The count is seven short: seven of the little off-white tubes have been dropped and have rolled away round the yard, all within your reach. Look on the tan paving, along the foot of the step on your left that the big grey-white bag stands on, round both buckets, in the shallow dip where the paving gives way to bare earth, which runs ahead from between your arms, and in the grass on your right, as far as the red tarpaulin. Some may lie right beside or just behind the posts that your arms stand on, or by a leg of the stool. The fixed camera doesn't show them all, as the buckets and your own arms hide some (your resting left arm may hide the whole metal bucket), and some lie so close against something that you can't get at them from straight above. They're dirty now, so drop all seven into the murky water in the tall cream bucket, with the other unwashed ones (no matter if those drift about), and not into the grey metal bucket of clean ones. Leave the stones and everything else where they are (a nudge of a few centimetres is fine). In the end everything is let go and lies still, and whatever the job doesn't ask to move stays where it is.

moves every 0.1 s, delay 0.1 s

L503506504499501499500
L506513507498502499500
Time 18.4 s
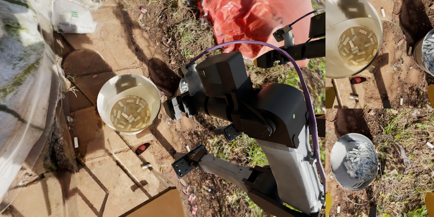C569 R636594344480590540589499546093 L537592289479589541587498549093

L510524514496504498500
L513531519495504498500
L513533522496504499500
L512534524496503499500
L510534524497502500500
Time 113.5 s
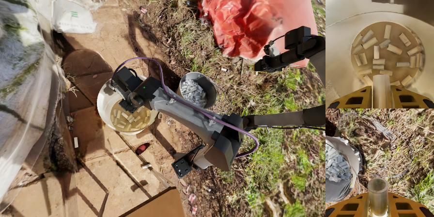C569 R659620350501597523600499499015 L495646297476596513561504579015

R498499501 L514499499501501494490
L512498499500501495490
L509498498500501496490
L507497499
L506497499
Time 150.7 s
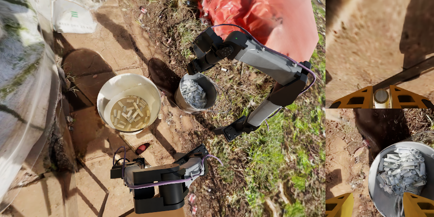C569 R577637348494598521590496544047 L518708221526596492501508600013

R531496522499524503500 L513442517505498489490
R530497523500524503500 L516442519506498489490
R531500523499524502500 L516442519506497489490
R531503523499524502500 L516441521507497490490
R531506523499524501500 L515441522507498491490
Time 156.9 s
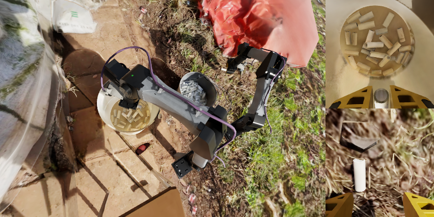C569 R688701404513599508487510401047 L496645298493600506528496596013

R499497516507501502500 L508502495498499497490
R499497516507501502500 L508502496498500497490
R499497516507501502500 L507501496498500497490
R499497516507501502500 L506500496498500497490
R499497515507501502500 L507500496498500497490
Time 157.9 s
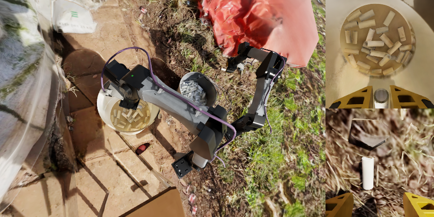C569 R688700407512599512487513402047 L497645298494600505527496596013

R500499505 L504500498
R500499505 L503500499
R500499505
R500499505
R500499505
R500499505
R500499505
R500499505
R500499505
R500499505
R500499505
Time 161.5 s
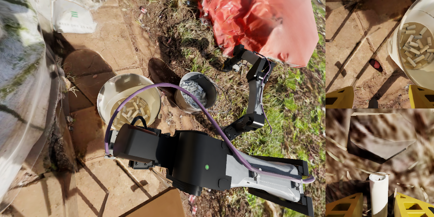C569 R689712413512599513482514403024 L503607251466594508512496599054

R505506494498501497488 L501483483498501509500
R503499494498501497485 L502482482498500510500
R502491493498501497486 L502482482498500510500
R496478491497500497486 L502482483498500510500
R490464489495499497490 L501482484498500510500
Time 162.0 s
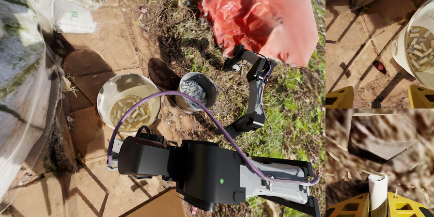C569 R689712412512598513482515403014 L504604246461592507510497599054

R486454489495498497490 L501483485498500510500
R480445490495496496490 L500485487498501509500
R471440492496493496490 L500487490498501508500
R466441492495492496490 L499488493499502507500
R463447488494491496490 L498489494499502507500
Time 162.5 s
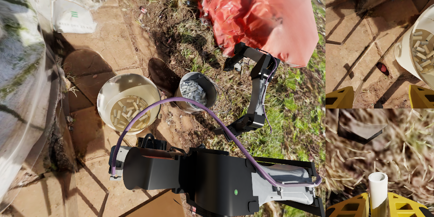C569 R683703407511599507485508401014 L504602243458591505509498600054

R464452482492491496490 L498489494499501507500
R466455478491491496490 L499489495499501507500
R467455478492490496490 L499489495499501507500
R466453478493490496490 L499489495499501507500
R466453478493489496490 L499489495499501507500
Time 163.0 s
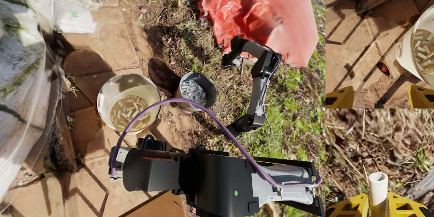C569 R669693403511599500496501400014 L504602243458591505509498600054

R465453478494489496490 L499489495499501507500
R465454477494489496490 L499489495499501507500
R466455475494488496490 L498490496499501507500
R466455475494488496490 L496493498499501505500
R466455474495488496490 L494497500499501504500
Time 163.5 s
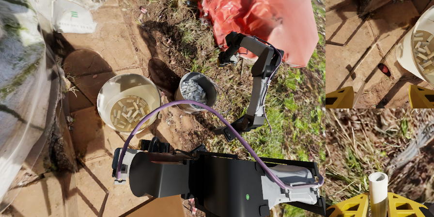C569 R654683398511599496508495400014 L506600242455589505510499600054

R467456474495488496490 L493498500500501503500
R467457472495487497490 L492498500
R467457472496487497490 L492498500500500503500
R468458471496487497490 L492497501500500503500
R467458471496487497490 L492497501500500503500
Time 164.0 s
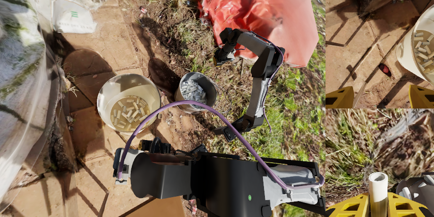C569 R640674391513599494521491403014 L506600241455589505510500599054

R466458471497486497490 L492497501500500503500
R467459470497487498490 L492497501500500503500
R467459470498486498490 L492497501500500503500
R467459469498486498490 L492497501500500503500
R468460469498487498490 L492497501500500503500
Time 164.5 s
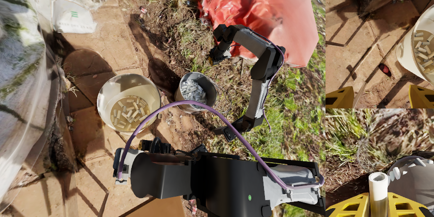C569 R625666385514599495535490407014 L506600241455589505510500599054

R468460468499487499490 L493498501
R468460468499486499490 L494498501
R468458469501486500490 L496499500
R475462473500489500490 L497500500
R475463473501489501490 L497500500
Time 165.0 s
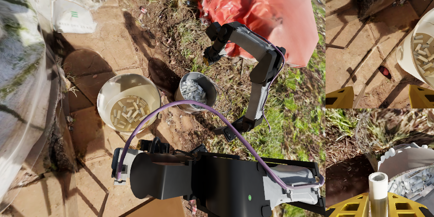C569 R611658377514599497548491413014 L505599241453588505510500599054

R474463473501488501490 L498500500
R468459472503487502490 L498500500
R472460474503488502490 L498500500
R471459474504488503490 L498500500
R471458475504488504490 L498500500
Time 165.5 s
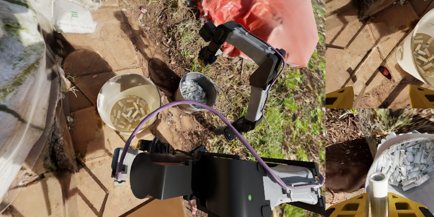C569 R599653369513599500559492420014 L505599241453588505510500599054

R468456473505487505490 L498500500
R472459476504488504490
R472459474505487505490
R471459474505487505490
R469458471506486506490
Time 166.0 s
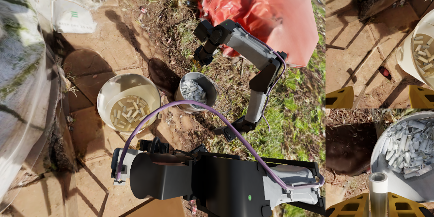C569 R587647363509599506569498427014 L504599241453588505510500599054

R473460475506488505490
R473460474506488506490
R472459475507487507490
R469458473508486508490
R473460476507487507490
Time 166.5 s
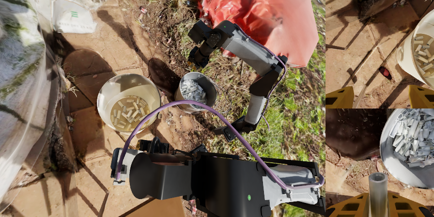C569 R575641355503599512578505437014 L504599241453588505510500599054

R470459477508487508490
R469458478509487509490
R467459475510486510490
R472463477509487508490
R470461478510487510490
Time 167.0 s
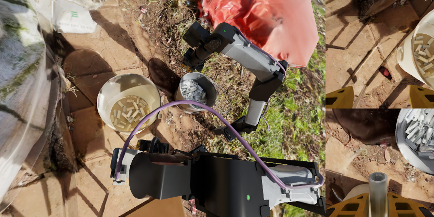C569 R563635346495598516585513449014 L504599241453588505510500599054

R468458481512487511490
R464456479513486512490
R470458483512488511490
R469459483513488512490
R469461483513488512490
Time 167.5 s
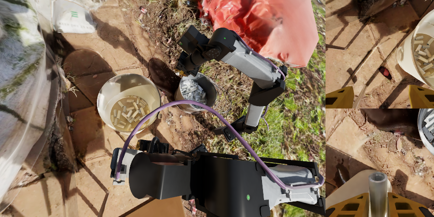C569 R551630337484597520590523463014 L504599241453588505510500599054

R464459480515486513490
R470460484513488511490
R468460483514488512490
R466463484514488512490
R462468480515486512490
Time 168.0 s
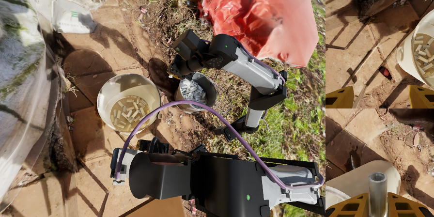C569 R540624330472593525591534477014 L504599241453588505510500599054

R470472485513489510490
R467477484513488509490
R464480484514487509490
R458481481515486510490
R455489476515484509490
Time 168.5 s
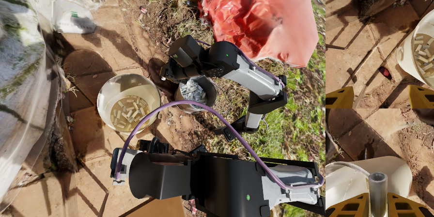C569 R530619322460587529590543494014 L504599241453588505510500599054

R453494474515483508490
R463493483513487507490
R463494485514487507490
R463496485515487507490
R467494487514489507490
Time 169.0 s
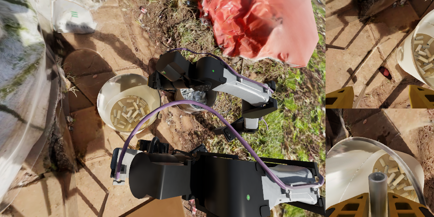C569 R517622313451582530587546514014 L504599241453588505510500599054

R466501483514488506490
R465505482515487506490
R462510480516485506490
R469508484514488505490
R472515484513488503490
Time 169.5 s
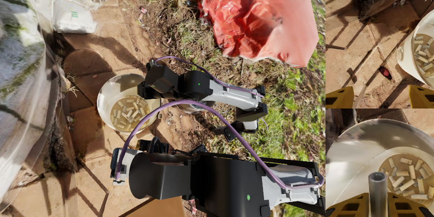C569 R507628307444577531582546533014 L504599241453588505510500599054

R473520485513489502490
R473524485514488502490
R476521486512490502490
R479516486512491502490
R481509489511492503490
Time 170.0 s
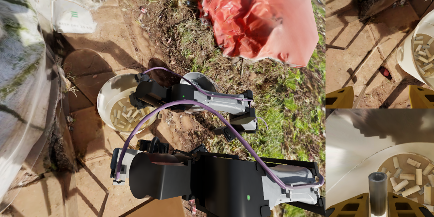C569 R500639302442576530578541547014 L504599241453588505510500599054

R483506490510493504490
R484504490509494504490
R486504491508495504490
R488505492508496503490
R489505492507496503490
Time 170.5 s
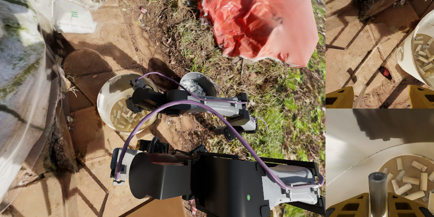C569 R496643299439574530574539555014 L504599241453588505510500599054

R489505492507496503490
R490506492507496502490
R490505492507497502490
R492503493506497502490
R492498494505498503490
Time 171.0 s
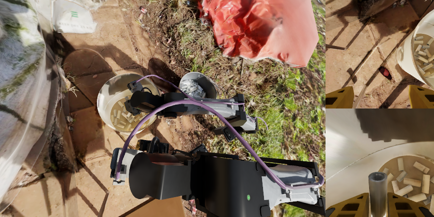C569 R495647298439573530573536558014 L504599241453588505510500599054

R492494495505499504490
R493494495505499504490
R493494495505499504490
R493494495505499503490
R494494495505499503490
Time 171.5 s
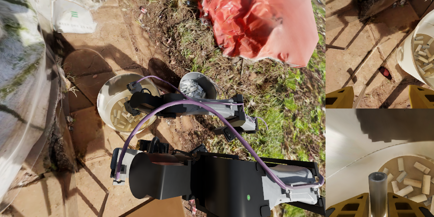C569 R494647298439573530572536559014 L504599241453588505510500599054

R494494494504499503490
R494493494504499503490
R494493494504498503490
R494493494504498503490
R494494494504498503490
R494493494504499503490
R494493494504499503540
R494493494504499503540
R494494494504499503530
R494494494504499503500
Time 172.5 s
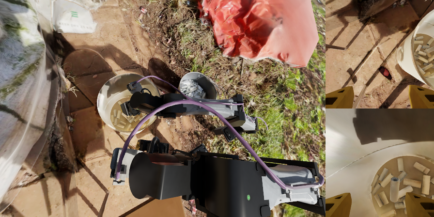C569 R494647298439573531572536559052 L504599241453588505510500599054

R494494495504499503500
R494494497503499503500
R494494498503499503500
R498483499504498503500
R502471499505496503500
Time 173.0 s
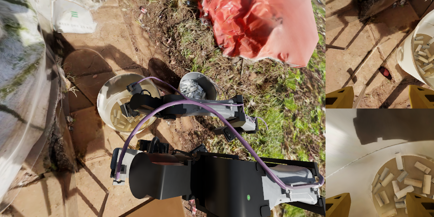C569 R494647297439573531572535560053 L504599241453588505510500599054

R512452499505494503500
R521431499505494504500
R516426499504495507500
R523415497502497508500
R535422496501498505500
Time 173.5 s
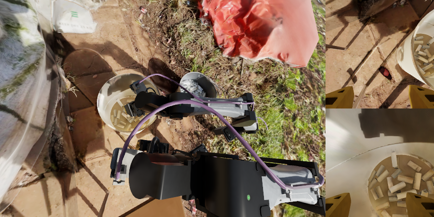C569 R499639297439573531570532564053 L504599241453588505510500599054

R550432495500500502500
R556432494500501502500
R557431495499502504500
R558431496499503506500
R551442497499503506500
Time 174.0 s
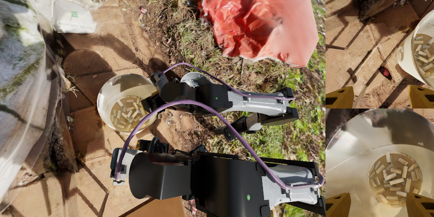C569 R516618296438572531570533563053 L504599241453588505510500599054

R544452497500503505500
R528467498500502504500
R518480498500502503500
R512487498
R510487499
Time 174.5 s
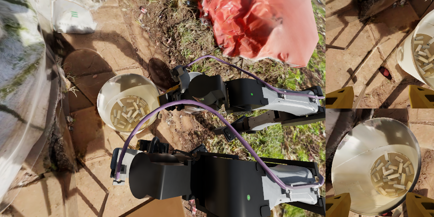C569 R527607296436571531570536562053 L504599241453588505510500599054

R509483499501501503500
R509482499501501503500
R509482499501501503500
R508481499501501504500
R508481499501501504500
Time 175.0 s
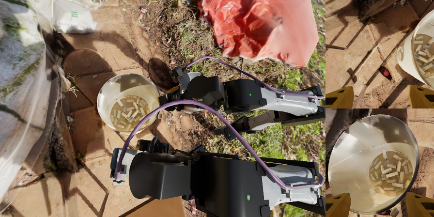C569 R527608296437571531571535562053 L504599241453588505510500599054

R508481499501501504500
R508481499501501504500
R508481499501501504500
R508481498501501504500
R507482499501501504500
R505486499501501503500
R504492499
R503495499
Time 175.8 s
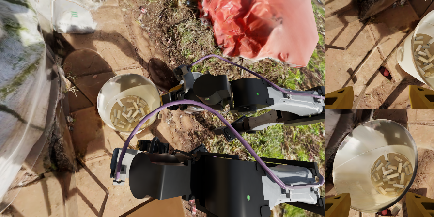C569 R528605296436570532570536561053 L504599241453588505510500599054

R503495499
R503495498
R503495498
R503495499
R503495499
R503495500
R503495500
R502495500
R502494500
R502494500
R502495499
R502494500
R502494500
R502494500
R502494500
R502494500
R502494500
R502494499
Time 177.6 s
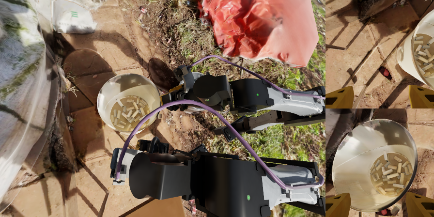C569 R529605295436570532570536561053 L504599241453588505510500599054

R502495499
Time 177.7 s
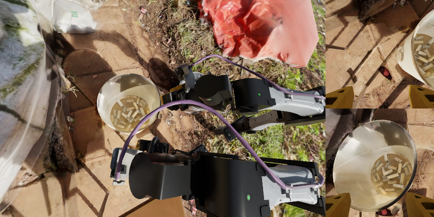C569 R529604296436569532570536561053 L504599241453588505510500599054

done
